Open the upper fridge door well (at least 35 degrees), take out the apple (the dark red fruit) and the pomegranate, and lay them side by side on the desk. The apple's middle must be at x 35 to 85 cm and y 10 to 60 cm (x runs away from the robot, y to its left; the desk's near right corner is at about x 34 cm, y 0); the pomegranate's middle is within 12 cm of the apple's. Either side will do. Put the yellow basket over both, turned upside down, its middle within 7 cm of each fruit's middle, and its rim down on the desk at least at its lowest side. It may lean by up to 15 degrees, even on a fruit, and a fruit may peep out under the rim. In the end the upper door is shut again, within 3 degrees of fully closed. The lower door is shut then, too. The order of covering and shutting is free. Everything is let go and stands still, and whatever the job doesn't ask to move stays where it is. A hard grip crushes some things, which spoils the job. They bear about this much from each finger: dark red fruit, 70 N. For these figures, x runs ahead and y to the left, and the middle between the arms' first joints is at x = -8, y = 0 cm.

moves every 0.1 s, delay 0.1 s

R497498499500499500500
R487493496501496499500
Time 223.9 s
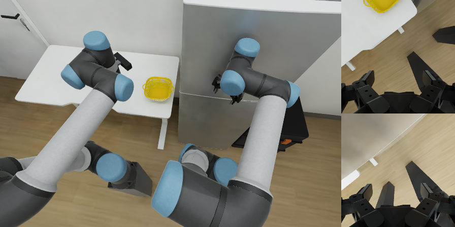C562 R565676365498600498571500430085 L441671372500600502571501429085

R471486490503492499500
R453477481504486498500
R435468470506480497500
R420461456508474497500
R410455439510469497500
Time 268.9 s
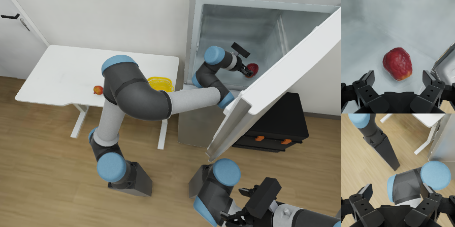C562 R547645254461589525574514566085 L603675412575559529545485412085

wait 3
L504504502
L508507504
L513510505
L516512507
L518513507
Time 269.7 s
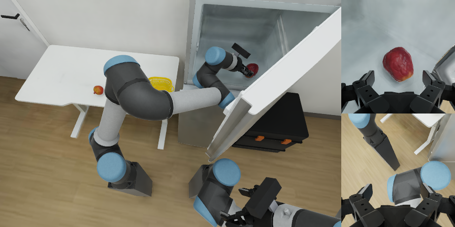C562 R547645254461589525574514566085 L604677413575560529545485412085

L515511506
L516511507
L516511507
L517512507
L518513508
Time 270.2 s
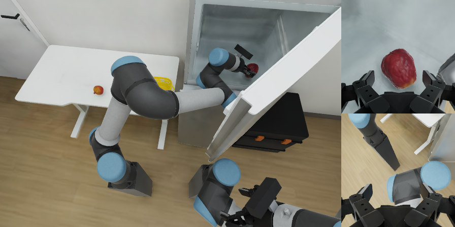C562 R547645254461589525574514566085 L609681415575560529545485412085

L519513508
L516511507
L513509505
L510507504
L507505502501500500460
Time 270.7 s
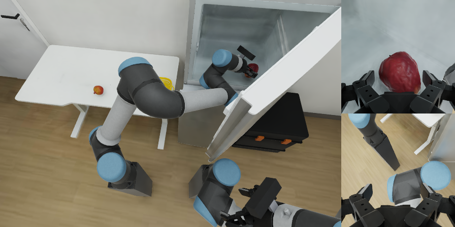C562 R547645254461589525574514566085 L614684417575560529545485412085

L505503502501500500460
L503501501500500500460
hold
L501500500500500500460
L500500500500500500460
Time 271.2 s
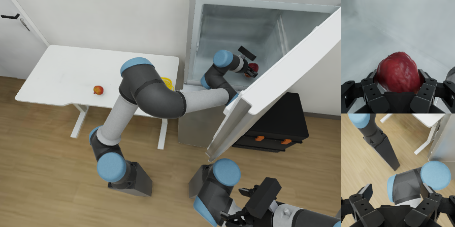C562 R547645254461589525574514566085 L615685418575560529545486412066

L500500500500500500460
L500500500500500500460
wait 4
L489479496
L478458492
L479459492
L482466494
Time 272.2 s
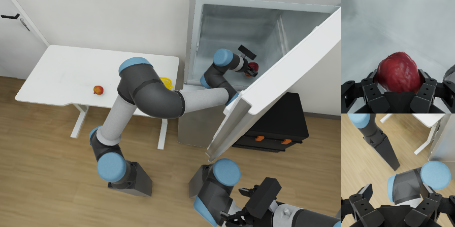C562 R547645254461589525574514566085 L614682417575560529545486412066

L488479497
L492488499
L494493500
L496496501
L497499501
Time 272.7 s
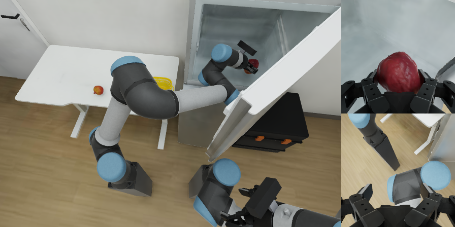C562 R547645254461589525574514566085 L610675415575560529545486412066

hold
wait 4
L502501500
L502502500
L501502500
hold
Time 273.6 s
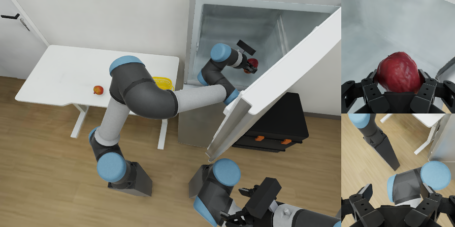C562 R547645254461589525574514566085 L610675416575560529545486412066

hold
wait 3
L495497498500499501490
L481494495498498504490
L457490488496496508490
L428486479493494513490
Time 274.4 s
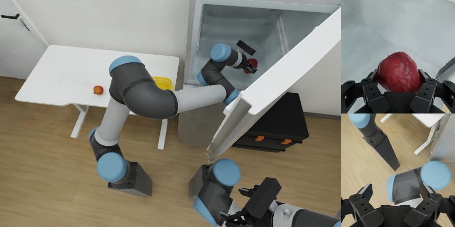C562 R547645254461589525574514566085 L608675415574561529546486412066

L397486470490492517490
L369489460488490522490
L390493466490492518490
L374499459490491520490
L361507452489490521490
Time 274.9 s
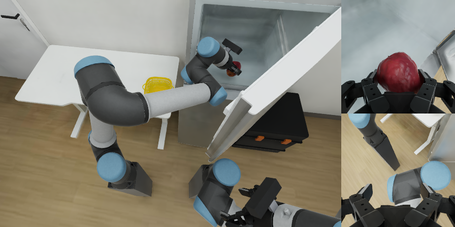C562 R547645254461589525574514566085 L581671406561575527555486417066

L386508461492492517490
L374515454491492519490
L370522451491492519490
L396520461493493515490
L395523459493493516490
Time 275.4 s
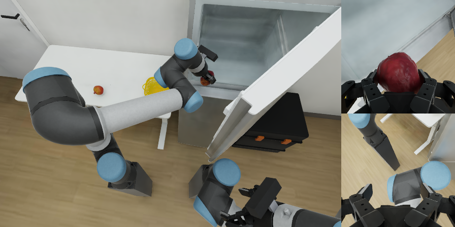C562 R547645254461589525574514566085 L545673392543587524564489424066

L406524463494494514490
L422521469495495512490
L444516478497496508490
L464511486498498505490
L480507492499499503490
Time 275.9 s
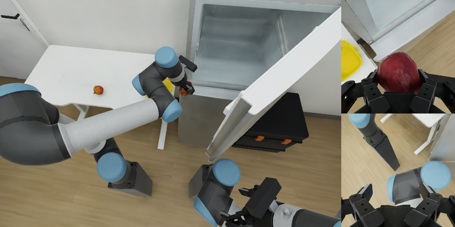C562 R547645254461589525574514566085 L520679381530593520569493428066

L489504496
L493503498
L495502499
L496502499
L497501500
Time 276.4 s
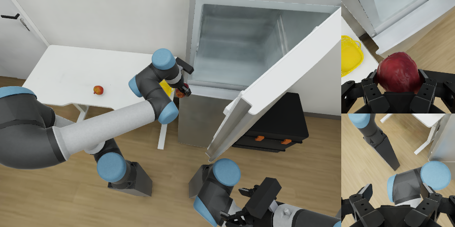C562 R547645254461589525574514566085 L517680380528594520570494428066

hold
hold
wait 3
L501501502
L501504509500498499490
L501509519500496498490
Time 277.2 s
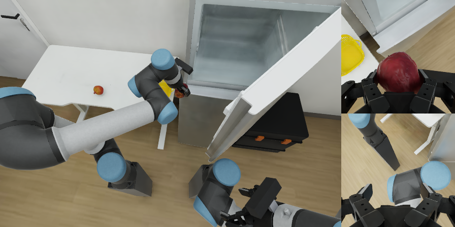C562 R547645254461589525574514566085 L516681380528594520570494428066

L499515532500494496490
L497522546501492495490
L492529560501490493490
L484537573502488492490
L474545584503486491490
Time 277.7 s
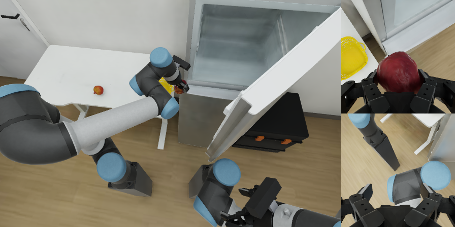C562 R547645254461589525574514566085 L515685390530593522574492433066

L462552594504485490490
L448559600505483489490
L455547578504487492490
L442552579505486492490
L428557579506485491490
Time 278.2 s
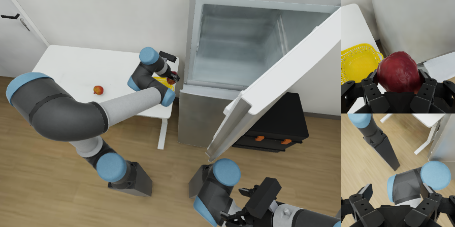C562 R547645254461589525574514566085 L503700417535588531582487445066

L409566583508483491490
L423554564507486493490
L408559561508485493490
L395564555509484493490
L414551541507488494490
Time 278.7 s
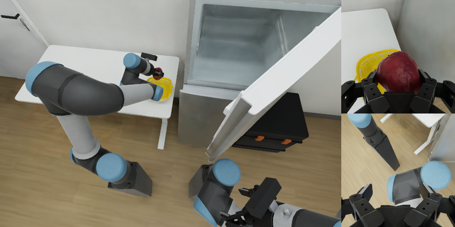C562 R547645254461589525574514566085 L479717439536583543589484457066

L398557537508486494490
L386562529510485495490
L407550520508488496490
L394555512509487497490
L386557502510486497490
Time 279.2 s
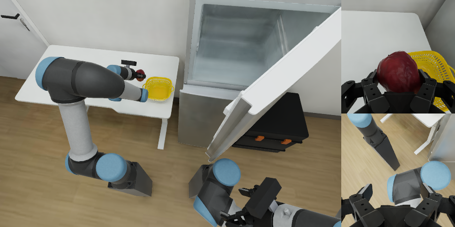C562 R547645254461589525574514566085 L448733449533576556593482469066

L409546499508489498490
L400549490509487498490
L397550481510487499490
L392552472511486499490
L392552464511486500490
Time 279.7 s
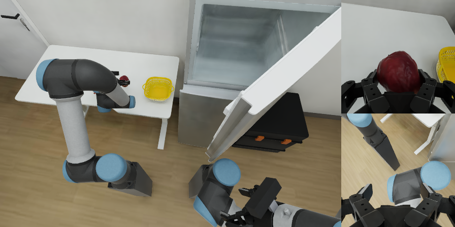C562 R547645254461589525574514566085 L417748448526569567597483480066

L400548458510487500490
L412543456509488501490
L427536458508490501490
L443529463506492501490
L460521472505494501490
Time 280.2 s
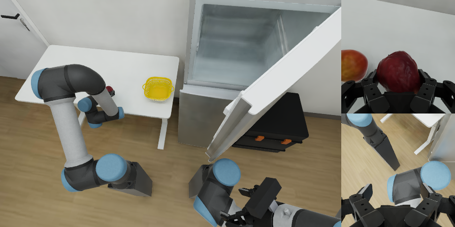C562 R547645254461589525574514566085 L389762436516562577598485492066

L476513481503496501490
L487508489
L494505494
L498503497
L499502498
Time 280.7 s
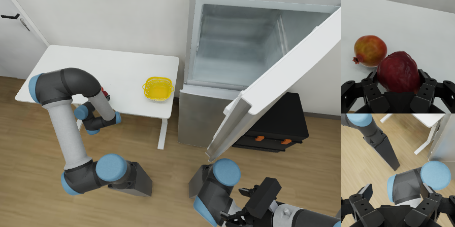C562 R547645254461589525574514566085 L381766430512560579599486496066

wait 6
L500501501
hold
L500502501
L500503502
L499503502
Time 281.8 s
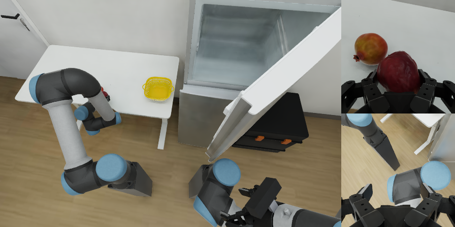C562 R547645254461589525574514566085 L381767430512560579599486496066

L499503502
L499503503
L499503503
L499503503
L499503503
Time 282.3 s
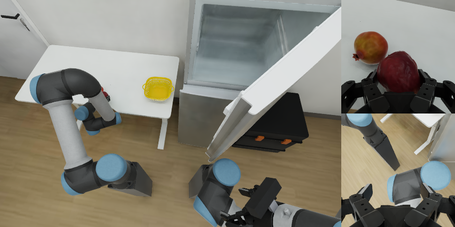C562 R547645254461589525574514566085 L381768430512560579599486496066

L499503502
L498503502
L498503502
L498503502
L499503503
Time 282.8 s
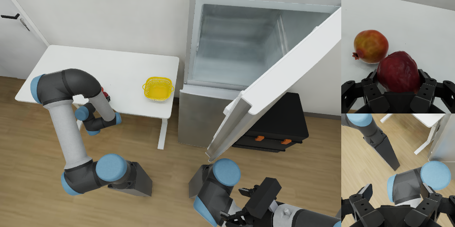C562 R547645254461589525574514566085 L380769430512560579599486496066

L499503502
L499503502
L499503502
L499503502
L500503502
